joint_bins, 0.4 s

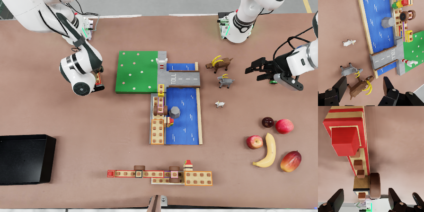R joints 2 22 21 -131 0 107 11, 267 -380 57, -69 -20 -70, 27 -96 1, 79. L joints -58 -12 54 -119 -17 102 16, 468 417 332, -19 -44 -88, -21 -85 47, 68. Camera 855 34 1047, -33 -1 -94, 0 100 -2

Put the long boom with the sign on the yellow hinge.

128 130 127 121 127 137 128 226 128 128 128 128 128 128 128 192
